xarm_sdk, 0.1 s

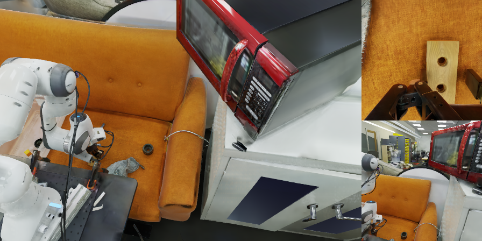R 340 45 68, -14 4 -99, 19 98 1, 55. Camera -107 -520 1339, 51 10 -85, 19 -98 0
arm.set_servo_cartesian([340.0, 45.1, 67.8, 179.2, -8.2, 169.2])
arm.set_gripper_position(533)

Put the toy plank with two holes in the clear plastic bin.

arm.set_servo_cartesian([340.6, 43.3, 67.8, 179.4, -7.8, 169.6])
arm.set_gripper_position(532)
